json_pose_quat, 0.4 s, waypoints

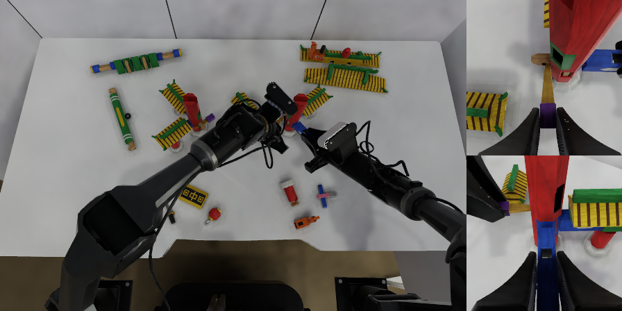R 379 -184 71, 67 54 -51, 63 -78 0, 16. L 399 -92 72, 35 -36 -87, -75 -66 -3, 14. Camera 121 4 750, 29 0 -96, 0 -100 0
{"right": {"position": [0.379, -0.184, 0.071], "rotation": [0.164, -0.818, -0.290, -0.469], "gripper": 0.016}, "left": {"position": [0.399, -0.092, 0.072], "rotation": [0.093, 0.879, -0.400, 0.242], "gripper": 0.014}}

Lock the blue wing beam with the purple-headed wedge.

{"right": {"position": [0.377, -0.180, 0.071], "rotation": [0.170, -0.814, -0.301, -0.467], "gripper": 0.000}, "left": {"position": [0.399, -0.092, 0.070], "rotation": [0.094, 0.879, -0.400, 0.244], "gripper": 0.000}}
